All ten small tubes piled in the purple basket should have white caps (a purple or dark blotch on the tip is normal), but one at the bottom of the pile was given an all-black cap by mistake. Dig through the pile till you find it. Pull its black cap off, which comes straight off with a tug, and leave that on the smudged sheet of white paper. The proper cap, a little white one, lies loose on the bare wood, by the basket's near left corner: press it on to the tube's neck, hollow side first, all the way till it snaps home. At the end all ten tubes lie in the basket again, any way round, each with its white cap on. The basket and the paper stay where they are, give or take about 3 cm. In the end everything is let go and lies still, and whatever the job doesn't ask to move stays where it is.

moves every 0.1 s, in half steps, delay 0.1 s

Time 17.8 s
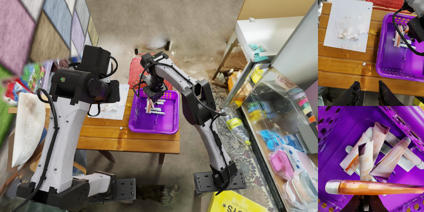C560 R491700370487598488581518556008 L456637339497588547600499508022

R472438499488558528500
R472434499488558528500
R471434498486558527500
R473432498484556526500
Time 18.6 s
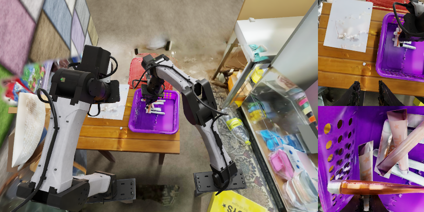C560 R482700366467592478593535505008 L456637339497588547600499508022

R474422500478552524500
R475422499475552525500
R475420499474550524500 L503510507496498495500
R477420500472550523500 L504520512490496489500
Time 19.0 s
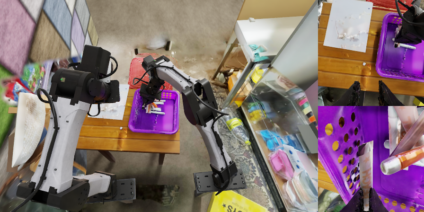C560 R478699364457586474590538478008 L456637339497588547600499508022

R477420500472548523500 L510540522483494478500
R479420499470548522500 L513552529477490469500
R479418499469546521500 L518558532475490461500
R478414501468544522500 L520560533475488457500
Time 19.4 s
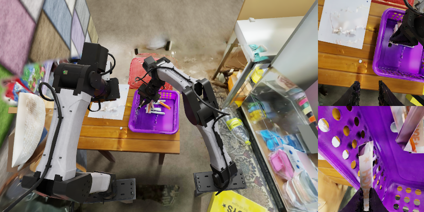C560 R475698362448580470581535453008 L456642342503592539599492513022

R481414500466544521500 L521558531476488455500
R482414498464542520500 L522554530477488453500
R485412498462540519500 L523552531480486452500
R485408498462540519500 L521552531480486452500
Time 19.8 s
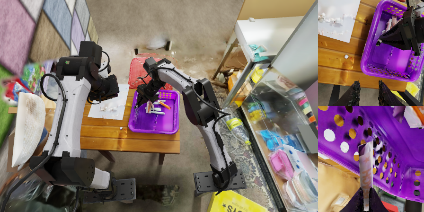C560 R471695360439572466569526432008 L456651347518594528594475523022

R488408497462538519500 L524558534480486452500
R489410498465534518500 L525560532482486456500
R492412502472528518500 L526554526485488463500
R495416504478522517500 L528544520492492471500
